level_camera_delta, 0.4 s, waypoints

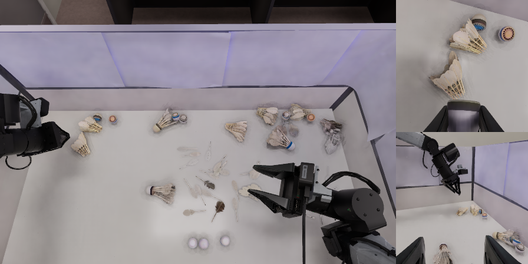R 127 525 135, -96 -10 28, 28 0 96, 50. L -372 636 284, 15 87 46, 96 -25 16, 24. Camera 763, 0 90 43, 100 0 0

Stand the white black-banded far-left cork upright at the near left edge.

R500500500500500500501 L523500423466466483494
